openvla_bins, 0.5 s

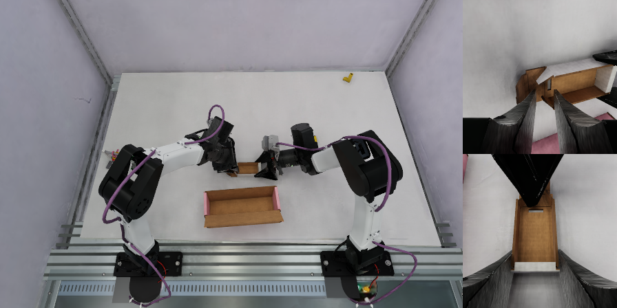R 87 50 1039, -94 17 30, 0 -87 50, 45. L 9 48 1037, 39 13 91, 91 -22 -36, 19. Camera 946, -4 -50 -87

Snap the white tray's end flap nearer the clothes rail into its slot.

128 128 128 128 128 128 114 127 128 128 128 127 128 57
